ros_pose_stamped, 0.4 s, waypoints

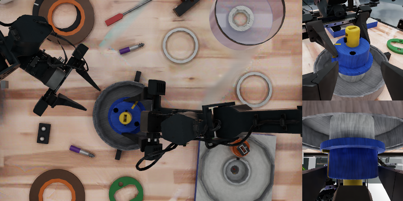R -36 59 80, 5 89 -45, -100 5 -1, 74. L 11 145 115, -54 -78 -31, -82 57 0, 50. Camera 4 6 856, 0 0 -100, 1 -100 0
right_pose: {position: {x: -0.0359, y: 0.0588, z: 0.0801}, orientation: {x: -0.590, y: 0.616, z: 0.358, w: 0.380}}
right_gripper: {position: 0.0740}
left_pose: {position: {x: 0.0108, y: 0.1446, z: 0.1153}, orientation: {x: 0.375, y: -0.716, z: 0.272, w: 0.522}}
left_gripper: {position: 0.0496}

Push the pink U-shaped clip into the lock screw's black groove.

right_pose: {position: {x: -0.0359, y: 0.0585, z: 0.0722}, orientation: {x: -0.592, y: 0.616, z: 0.357, w: 0.379}}
right_gripper: {position: 0.0321}
left_pose: {position: {x: 0.0107, y: 0.1447, z: 0.1153}, orientation: {x: 0.374, y: -0.716, z: 0.273, w: 0.522}}
left_gripper: {position: 0.0505}
